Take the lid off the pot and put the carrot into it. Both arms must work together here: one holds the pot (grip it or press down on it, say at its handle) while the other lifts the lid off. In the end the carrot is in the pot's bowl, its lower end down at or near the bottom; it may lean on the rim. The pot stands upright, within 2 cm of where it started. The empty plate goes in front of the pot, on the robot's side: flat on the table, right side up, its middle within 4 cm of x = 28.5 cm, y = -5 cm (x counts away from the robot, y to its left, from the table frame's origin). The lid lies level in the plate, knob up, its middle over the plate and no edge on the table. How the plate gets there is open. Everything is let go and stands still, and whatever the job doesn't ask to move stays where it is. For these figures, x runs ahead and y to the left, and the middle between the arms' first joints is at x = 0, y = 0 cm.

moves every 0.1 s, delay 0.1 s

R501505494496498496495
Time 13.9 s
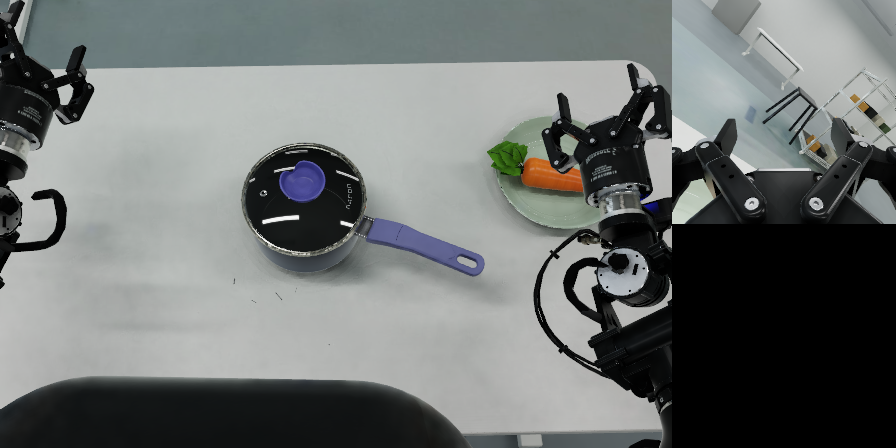C566 R585677386497501600575433503088e586655261 L412667400515499599448415507088e395644278

R503510488493495493495
R508519476487490486485
R510526467481487481488
R513528463479486478481
R511528463480486478487
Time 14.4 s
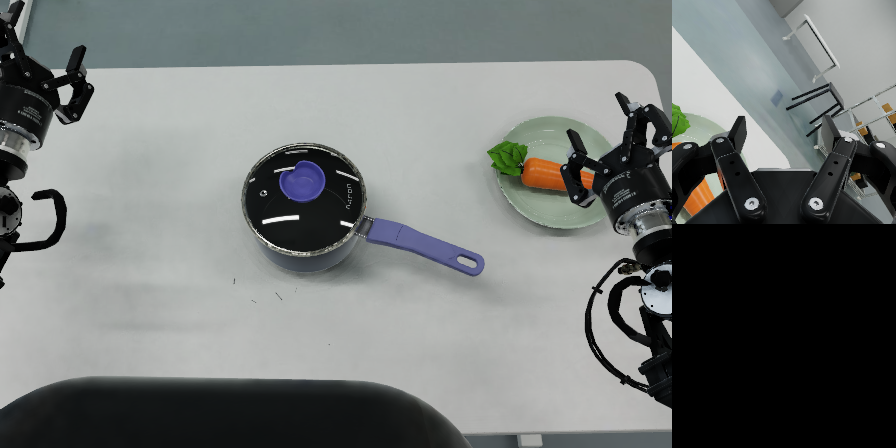C566 R586686376484526595557424530070e595649254 L412667400515499599448415507088e395644278

R511528462480486479480
R511528462479486479487
R511528467479486478484
R510527472480485479490
R507529480480485480491
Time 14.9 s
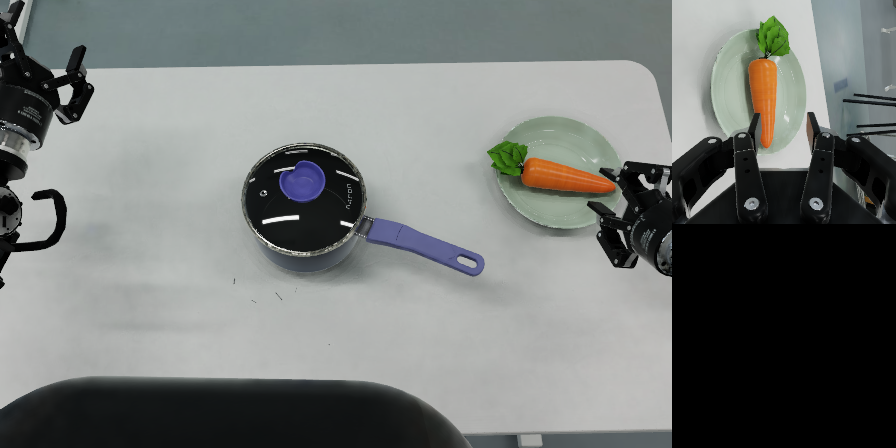C566 R590703357479567571515430570043e604635251 L412667400515499599448415507088e395644278

R506531486480486479495
R501524493484488483500
R499519496488490487500
R499510499494495493500e493494516
R498503501e498493508
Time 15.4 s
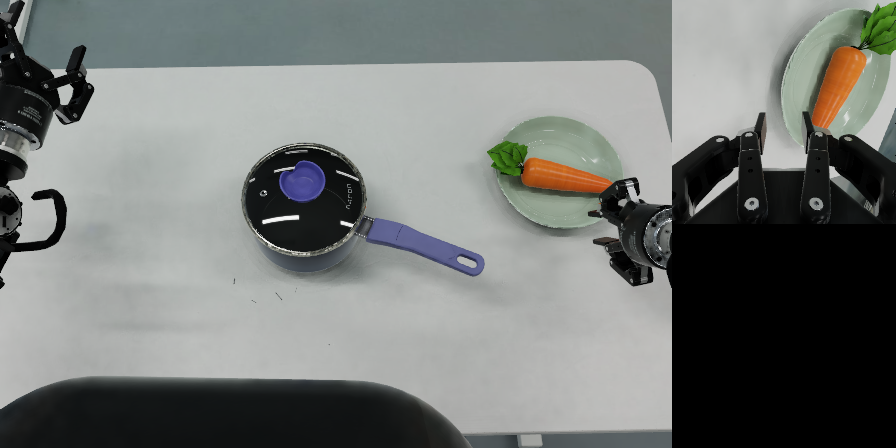C566 R592716350490589544481455587036e601633261 L412667400515499599448415507088e395644278

R502499501
R503498501
hold
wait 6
R499503502
R499506503
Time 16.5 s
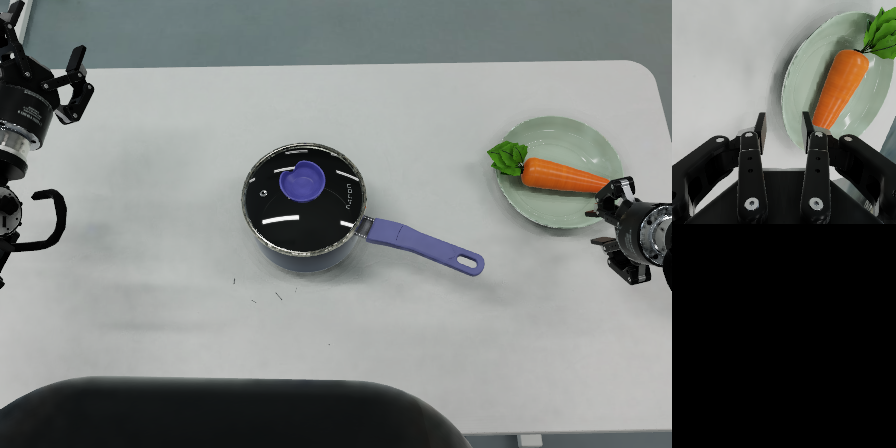C566 R593716350491590544480456587036e600632263 L412667400515499599448415507088e395644278

R496512506
R496516508
R495518508e487504516
R495517508e488502515
R497512506
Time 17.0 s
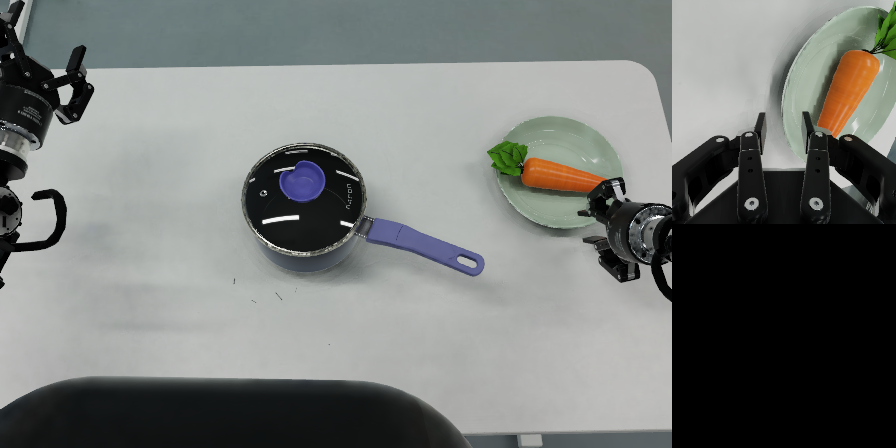C566 R592723354491589544480455587036e596635267 L412667400515499599448415507088e395644278

R496509505
R497508504
R497507503
R497504502500499500463
R498502501500499500463
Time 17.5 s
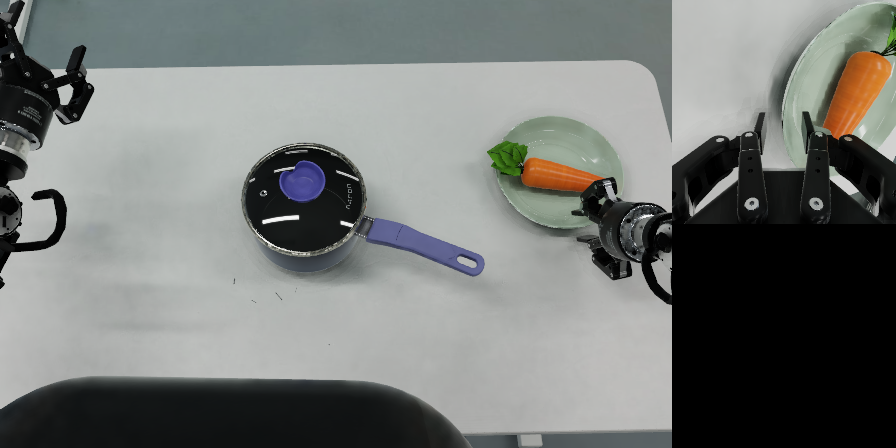C566 R592727356491590544480456587030e593637271 L412667400515499599448415507088e395644278

R498500500500500500477
R498501500500500500493
R498501500500499500493
R499501499500500500493
R498498499
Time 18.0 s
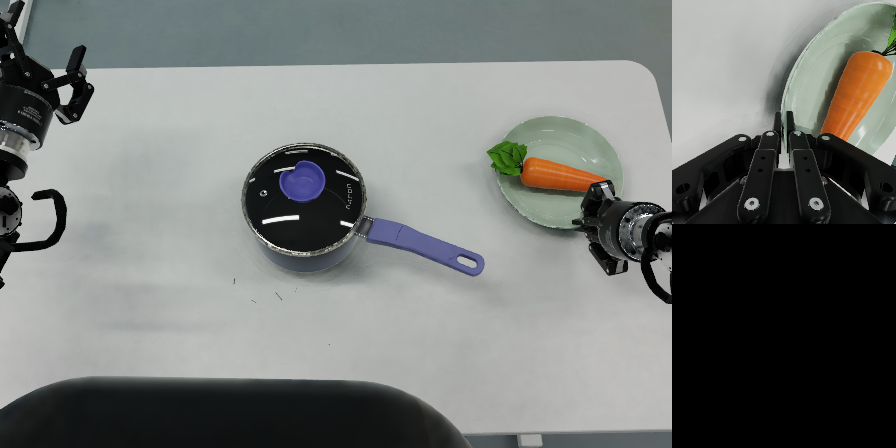C566 R591727356491589544480455587007e592637271 L412667400515499599448415507088e395644278

R498496499
R500493500
R500491501e503489502
R499493502e502490503
R501497501
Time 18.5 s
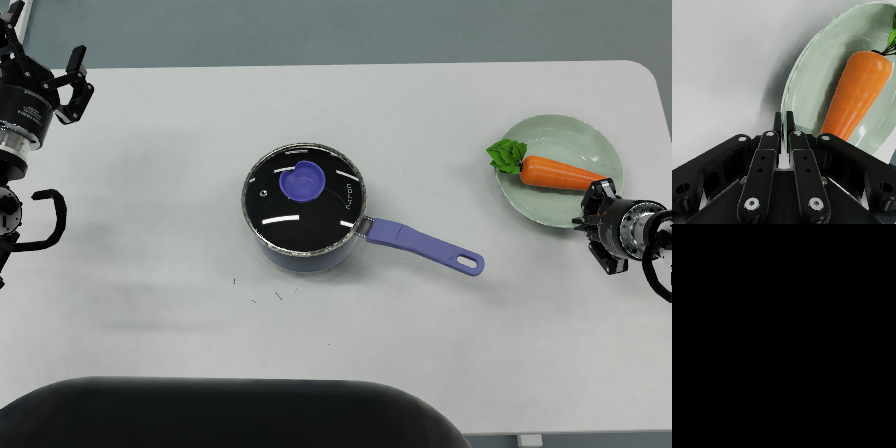C566 R591725355491590543480456587007e594634271 L412667400515499599448415507088e395644278

hold
hold
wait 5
R499500496
R498500492500499500493
R497501481499498500493
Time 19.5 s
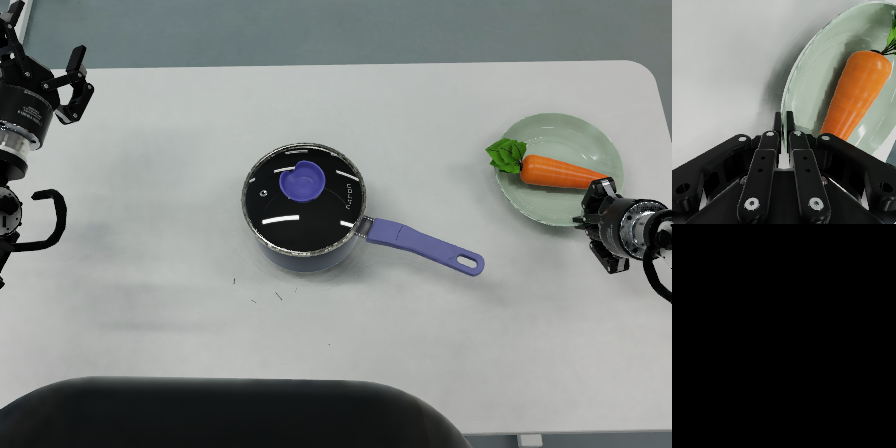C566 R590724355491589544479455587007e595633270 L412667400515499599448415507088e395644278

R497501474
R496502466499497500493
R494501463500497500493
R496502468500498500493
R496502467499497500493e512485484
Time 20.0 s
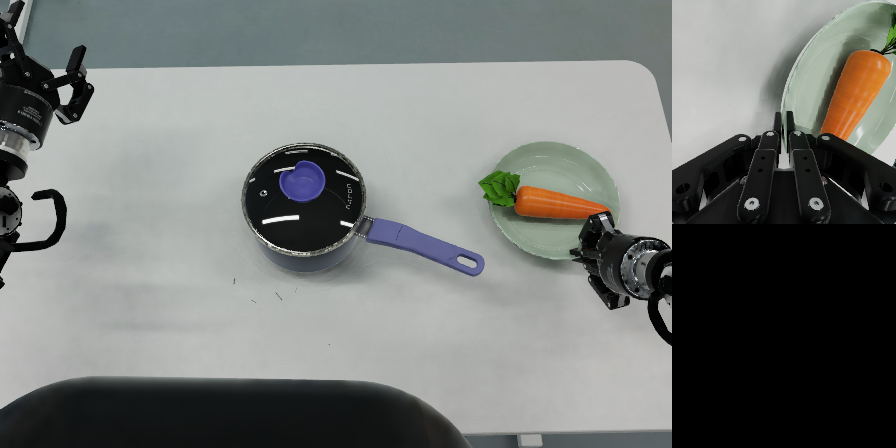C566 R587724341489589544477455586007e602628260 L412667400515499599448415507088e395644278

R495501464499497499493e511484483
R496500466
R495501466500497500493
R494501463500497500493
R495502465499498500493
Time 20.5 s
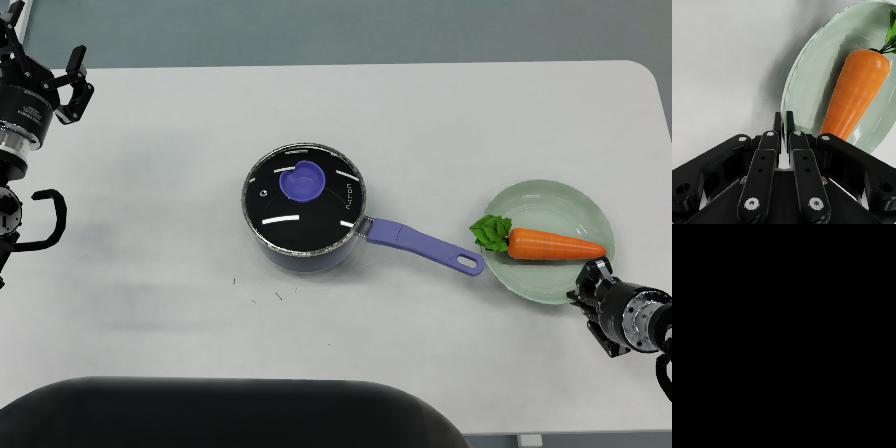C566 R584723325487589543473455585007e607622252 L412667400515499599448415507088e395644278

R495501466499497500493
R495501464499497499493
R495502465499498499493
R492501465499497500493
R491501464499496500493
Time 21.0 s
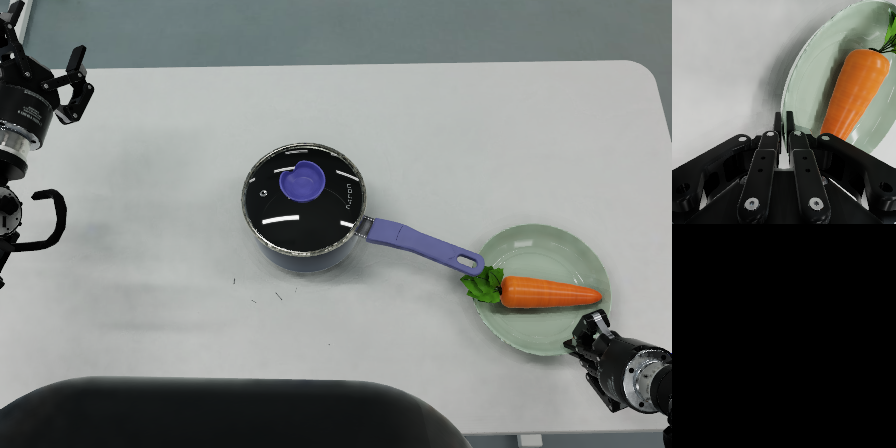C566 R580724309485589542469455584007e610617244 L412667400515499599448415507088e395644278

R493501471499497500493
R488501472499495500493
R482501471500493500493
R487502479499496500494
R485501483499495500494
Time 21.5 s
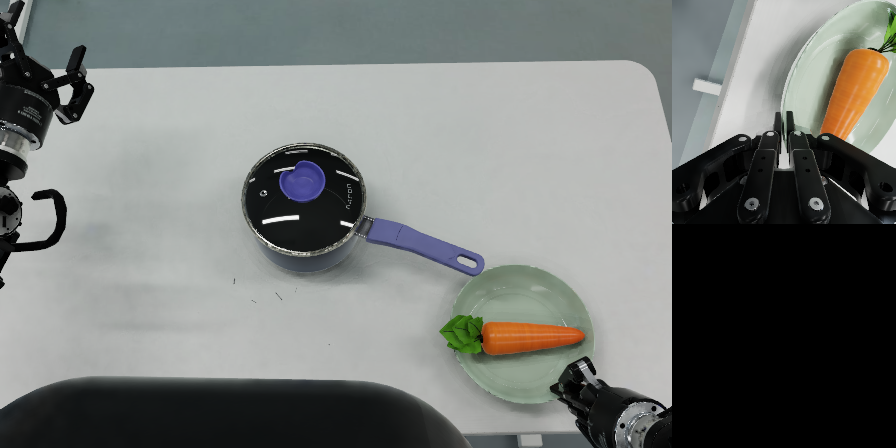C566 R574724295482589541462455581007e610614241 L412667400515499599448415507088e395644278

R478500483500492500494
R467501483500490501494
R463501488500489500494
R460501495499488501494
R461500501500488501494
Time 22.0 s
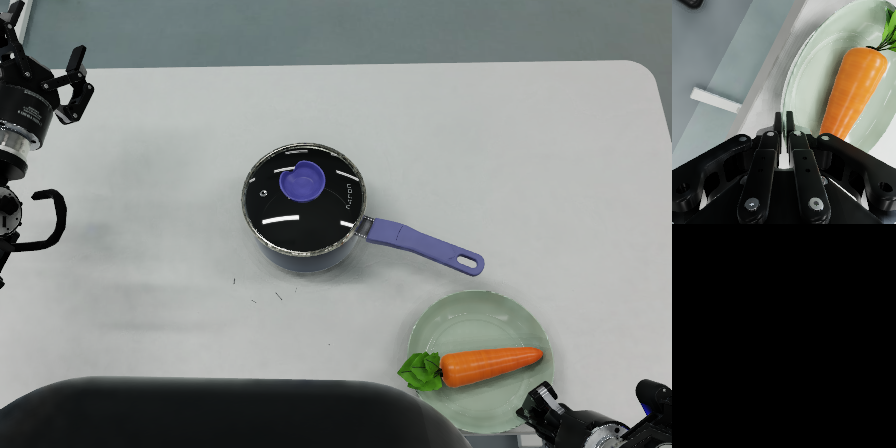C566 R560724288476590537449456574007e610617242 L412667400515499599448415507088e395644278

R470499504501491501494
R470500505500492501494
R467501508500490500494
R465499510501489501494
R465499510501489501494
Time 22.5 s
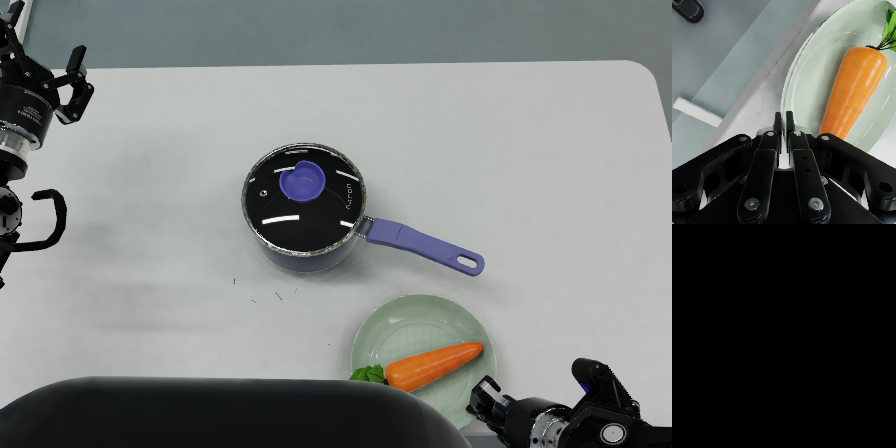C566 R544724291470590532438456565006e608624249 L412667400515499599448415507088e395644278

R465500510500489500494
R465499510501490501494
R479499507501494501494
R484500504500495500494
R484501505500495500494
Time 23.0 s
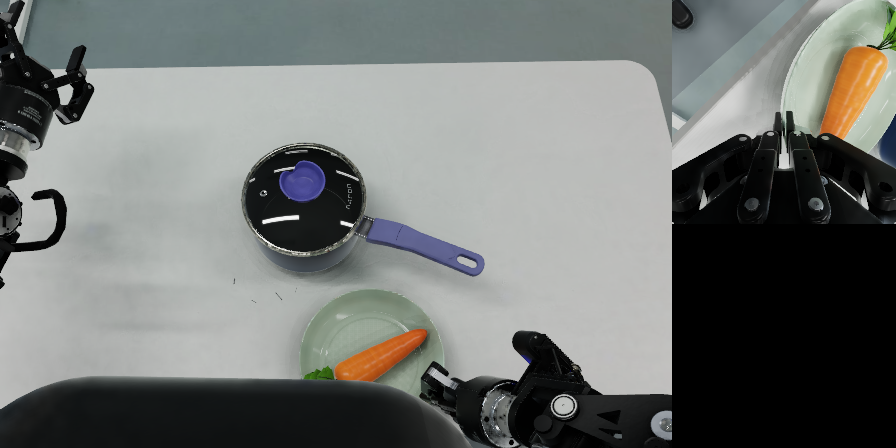C566 R530724295465590527429456555006e603631258 L412667400515499599448415507088e395644278

R480500505501494501494
R485501504500495500494
R488501503500496500494e491500515
R490501503e492497515
R494500502501498500494
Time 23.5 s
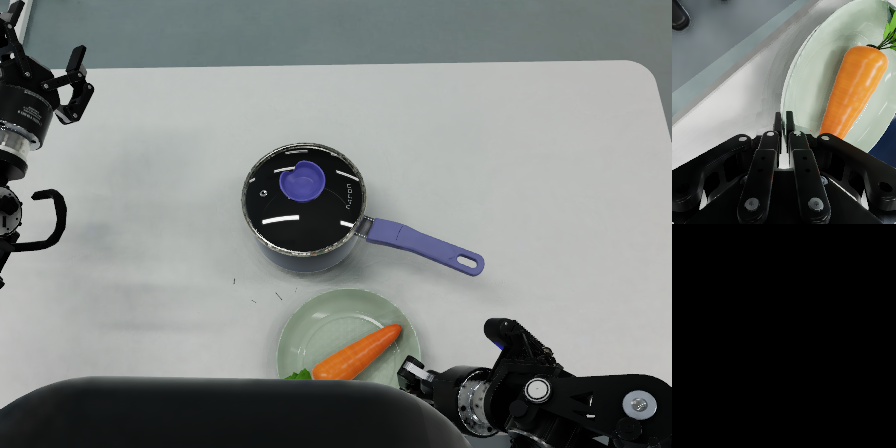C566 R523725297463590525425456549006e600633263 L412667400515499599448415507088e395644278

R495503501
R496506501500498500494
R496506500
R499506499
R500505499e496498507
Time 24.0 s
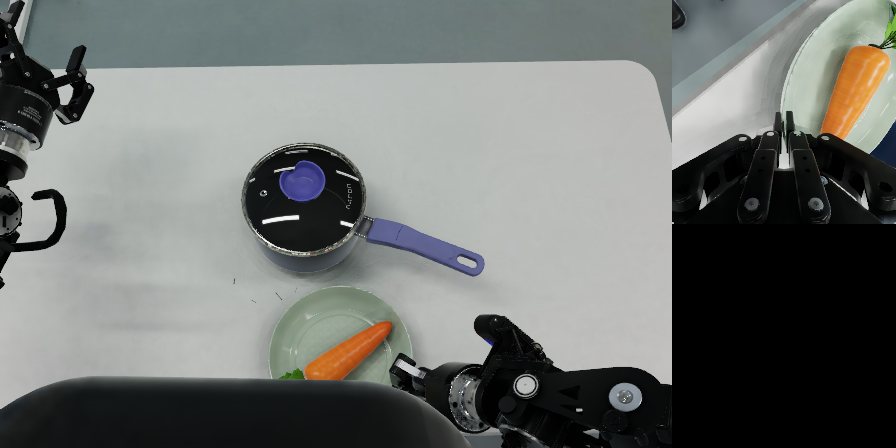C566 R521726298462589525424455547006e598633266 L412667400515499599448415507088e395644278

R500504498499500499525e496497507
R501503499500499499525
R500501499500500500519
hold
hold
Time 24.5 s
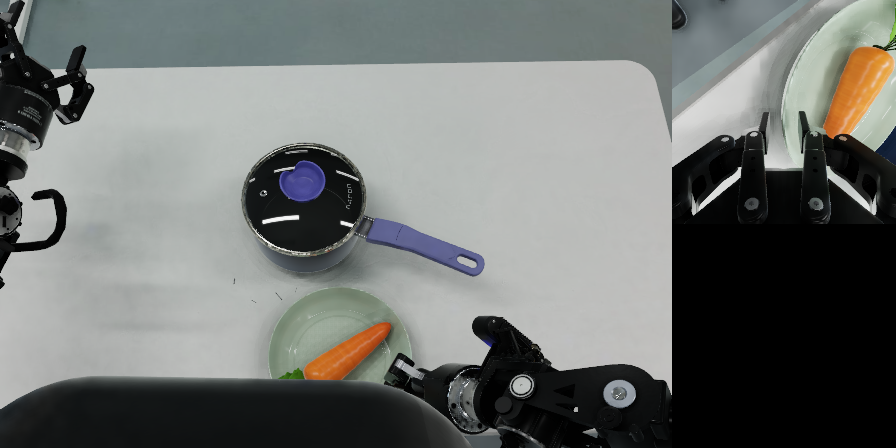C566 R521727297462589524424455547030e597632267 L412667400515499599448415507088e394644278

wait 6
R502495499 L508501494496501498500
R505490498 L516503487491503495500
R511479499499502500500 L529504474483506491500
R514471499498503501500 L538506465477507488500
R516466511495513505507 L545504460476508487500
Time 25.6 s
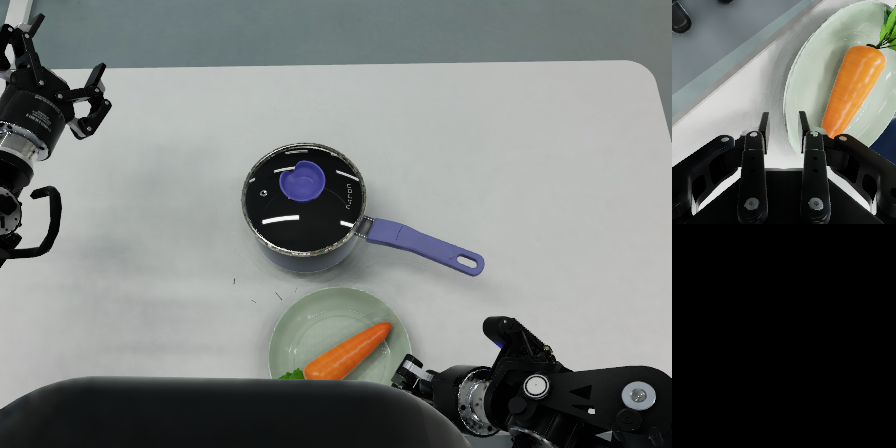C566 R523721296462590523425456550030e600628265 L421669393521516596441424526088e388642274

R518464522490522508507 L545505460476507487500
R519464532488526509510e510472489 L546506462478507488500
R519464537488528510507e507474491 L547506463479507488500
R517469540488529510510 L548507465481507489500
R516475539488529510507 L549507467483506490500
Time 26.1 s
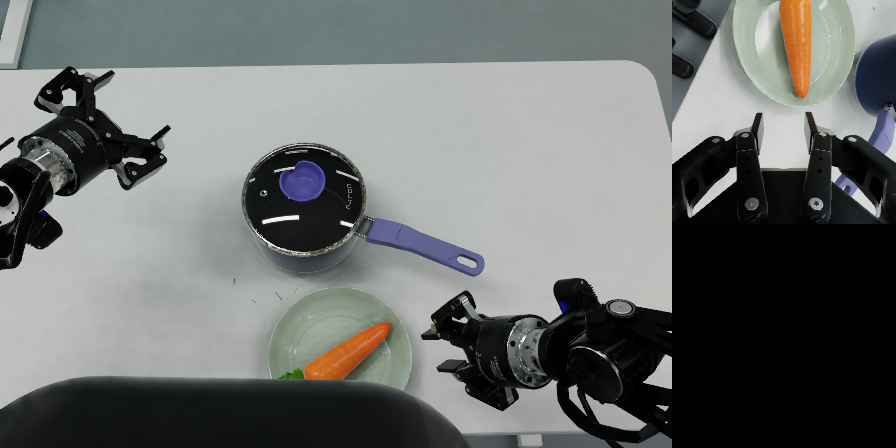C566 R532705306456588520462462584043e605617260 L444674372539548578432457560088e383638271

R513483540487529510509 L551510466485505491500
R511488541487529510506 L552511467486505491500e511502511
R507493542487529510508 L553514466485505491500e512500513
R505498542487529510505e490505518 L550512468486505493500
R503500536489524509506e490503517 L544508474489505494500
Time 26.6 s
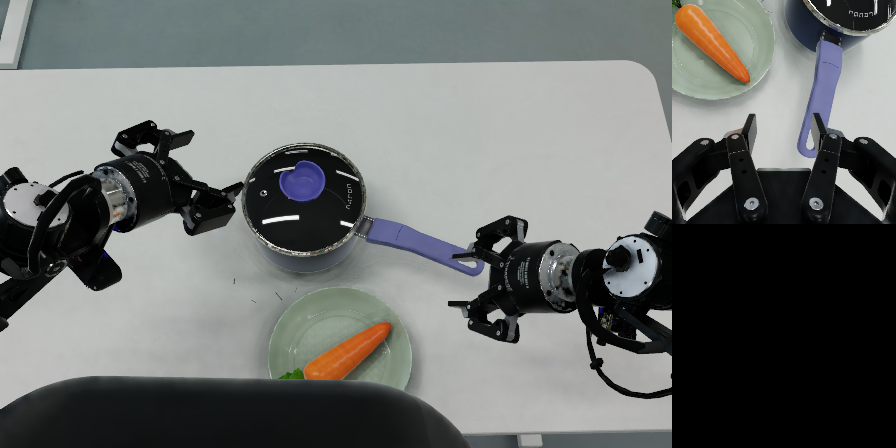C566 R538699325451584523518484597056e604616262 L469681355553561558433488573088e387640275

R504500529491518506500 L536507478491504494500
R503500516495509503500 L519503489496502497500e505497507
R500499506 L506502496e499493505
L499498502
L499498502
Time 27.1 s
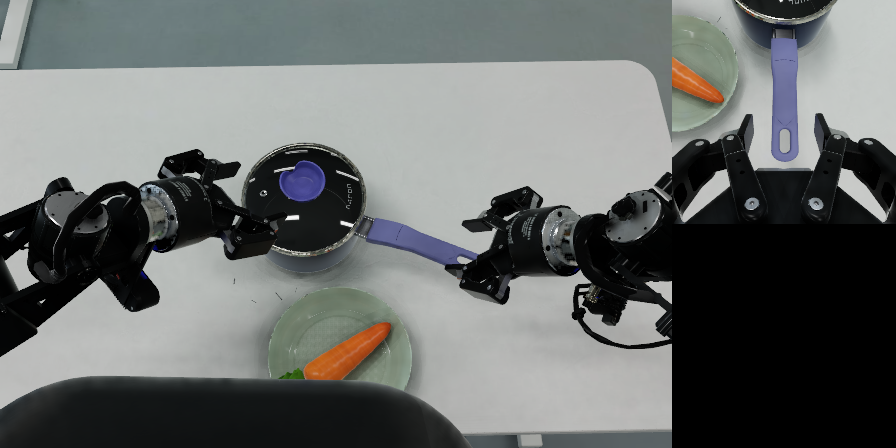C566 R539699333450583525539496592060e601618267 L480683347559564549436499577088e392641278

hold
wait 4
R499502501 L504504503
R498505502 L507508506
R495510503 L515515511
R492514503 L520520515e519495518
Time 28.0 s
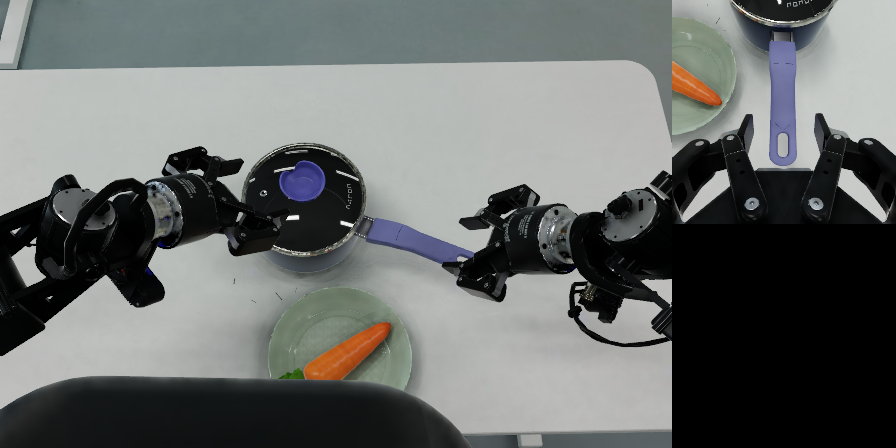C566 R538700334450583525539496592060e600619268 L482686349559564550436499577088e394641279

R494510501 L516513509e513489516
R495509501 L512507511
R495511502 L513510513
R494511501 L514513510
R497508500e496498505 L511508506
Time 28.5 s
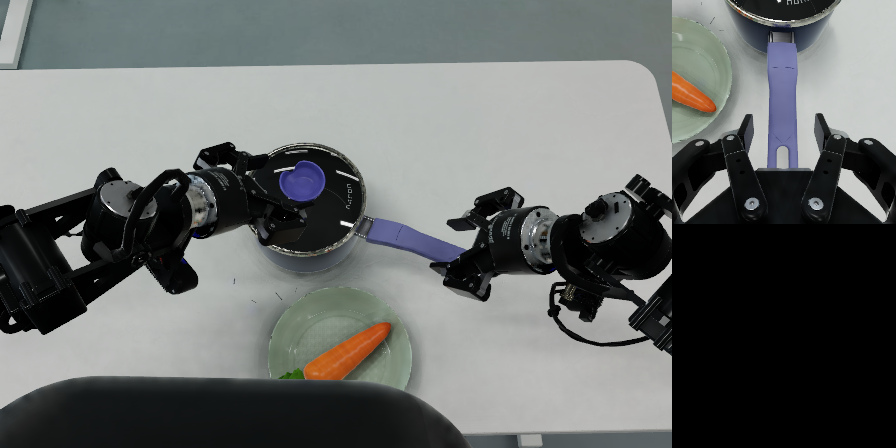C566 R535705336450583525539496592060e598622271 L489693355559564550436499577088e401640285

R497508501e496497506 L509506505e509495508
R496508503 L508507504e509494508
R495507502 L506505506
R496506501 L507504504
R497506500 L506504503
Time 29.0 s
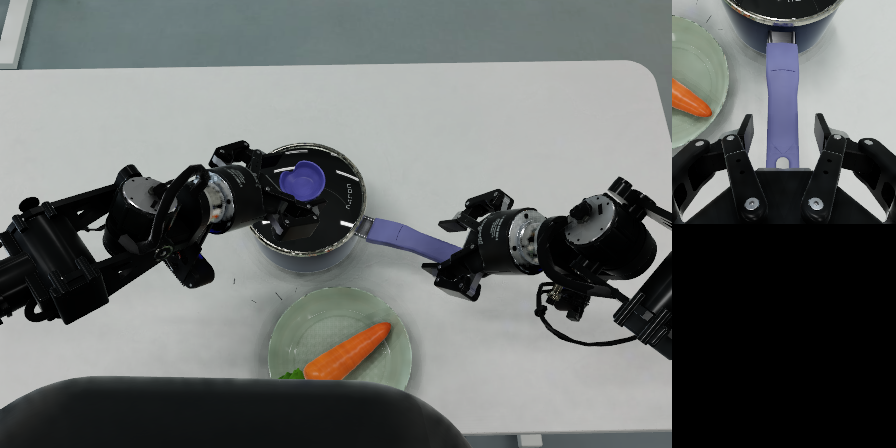C566 R533708337450583525539496592060e596623273 L492697358559564550436499577088e406639288

R497506501 L504502501
R497507501 L502500500
R497507501
R498505499500500500460 L501500500500500500460
R500502499500501500460 L501500499500500500460e500495503
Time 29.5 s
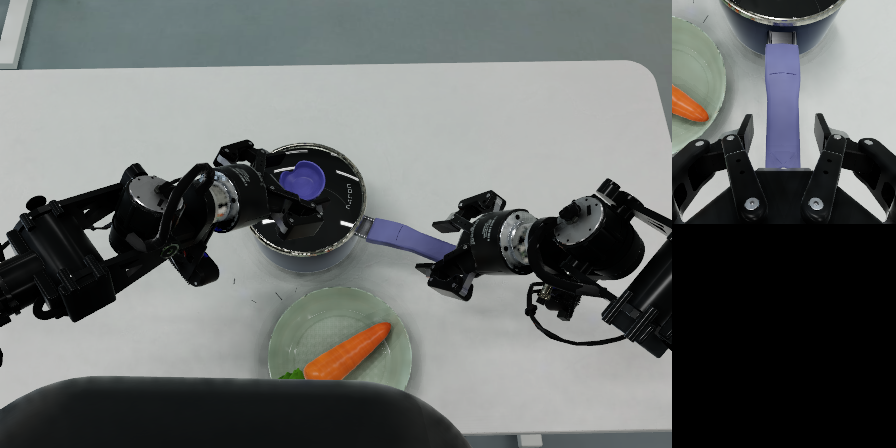C566 R532711338450583525539496592054e594624275 L493697358559564550436499577082e408640288

R500501499500500500460 L501500500500500500460e500495502
R500501499500500500470 L499499502500500500460
R501501499500500500470 L499499501500500500460
R501501499500500500470 L500499501500500500460
hold
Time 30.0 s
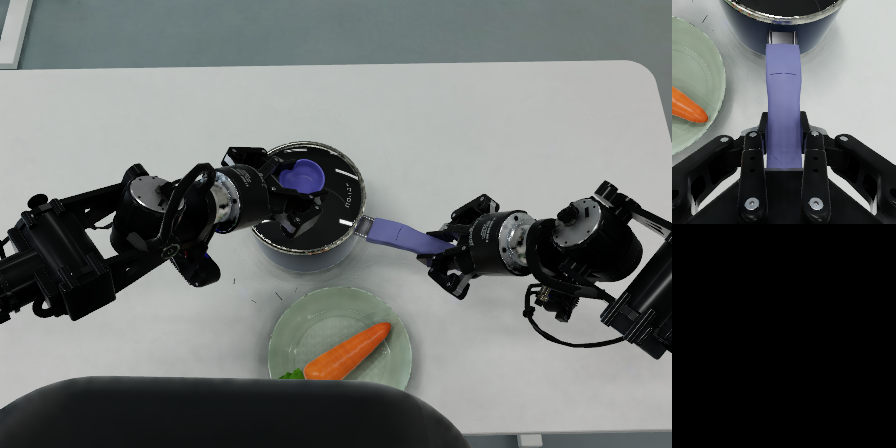C566 R532711338450582526540496592031e594625274 L493698358559564549436500577058e407638289

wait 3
L500495500
L500491500
L500482501
L499475501
L495470501
L491468499
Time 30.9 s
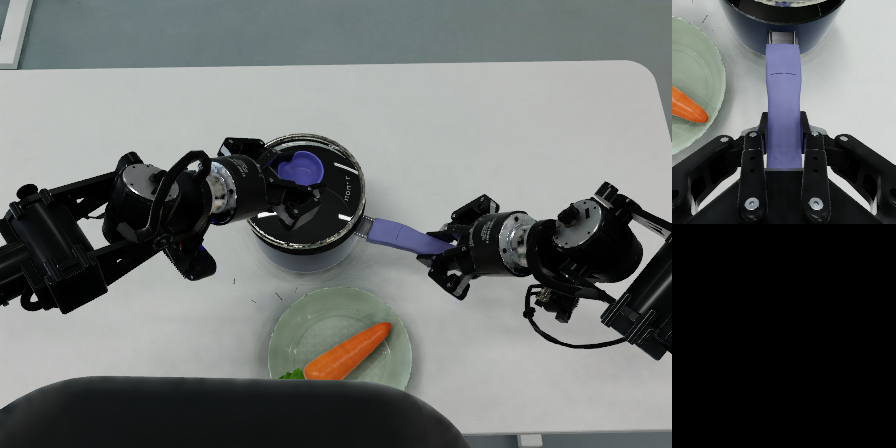C566 R532711338450582526540495592031e594625274 L493691358559564549436500577058e406635289

L490473499e486477502
L491478500e488477502
L493486502
L497493502
hold
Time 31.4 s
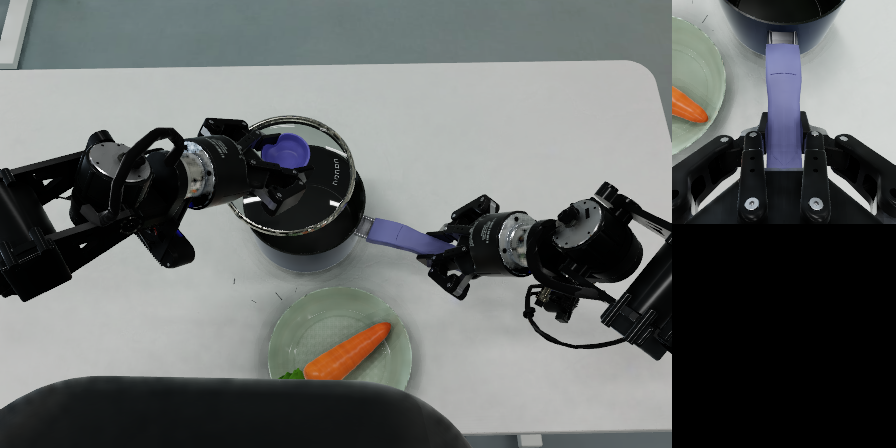C566 R532711338450582526540495592031e594625274 L489681358559564549436500577058e400628290

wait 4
R500500500500500500522 L495500497
R500500500500500500522 L491501493
R503495498500500500520 L479502486500501500490
R506489498500500500505 L470502479e470488483
R510479495500500500505 L458503473500501500490e461483475
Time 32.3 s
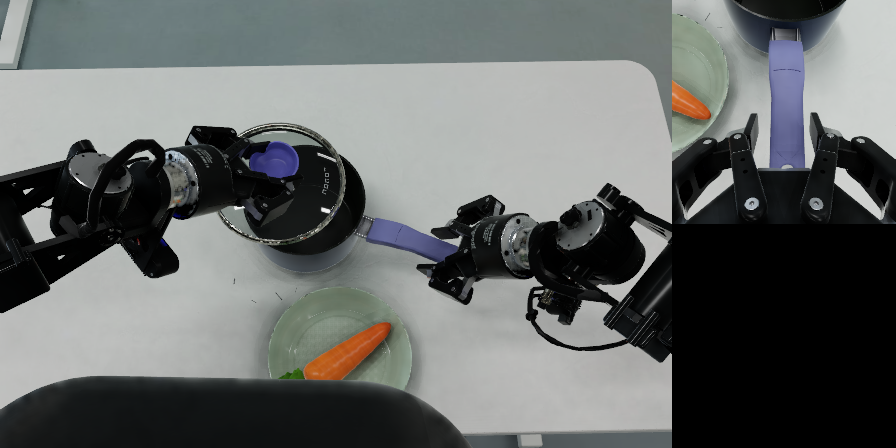C566 R533710336450583525539496592052e595624274 L484680353560564548437500578058e395626286

R513472492501499500500 L452501470500502501490
R500478481502489497508 L450504469500502501490
R485486470503479494506 L451508468
R471493461503472493509 L455514467499501500490
R468497460504469492506 L458519468499502500490
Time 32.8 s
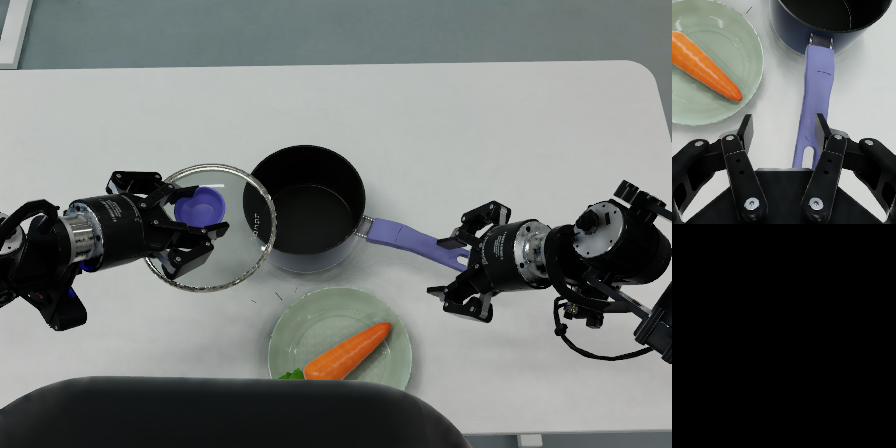C566 R532702326451586516519492598062e598617271 L463682338562563546441499581058e377619272

R462504462504468492506e479487524 L462526469499502501490
R459509465504468492500e470488531 L465529469499502501490
R458516469504467491500 L470530469
R456520470503467492500 L472529471498501500490
R462519476502473494500 L479522479
